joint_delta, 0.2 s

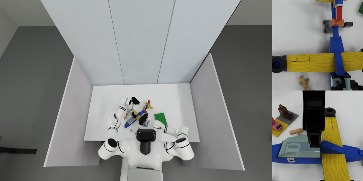R joints 28 112 -146 -87 10 53 36, 305 10 68, 37 32 -87, 66 -75 0, 48. L joints -59 -116 93 47 -38 -89 22, 343 97 106, -14 -12 -98, -74 -64 18, 25. Camera -90 41 1522, 46 2 -89, 0 -100 -2

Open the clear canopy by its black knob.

R500500500500500500500456 L495498501486501510504499
